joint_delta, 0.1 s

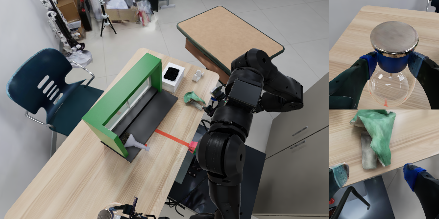R joints -59 12 1 100 26 -15 10, 88 -246 65, 69 -26 -67, -32 -95 4, 72. L joints 30 -36 -22 71 -39 -20 -16, 241 426 154, 94 19 -29, 20 -98 0, 41. Camera 66 328 902, 22 -45 -87, -90 -44 0

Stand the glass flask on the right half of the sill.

R500500500500500500500501 L500501499503499503499479
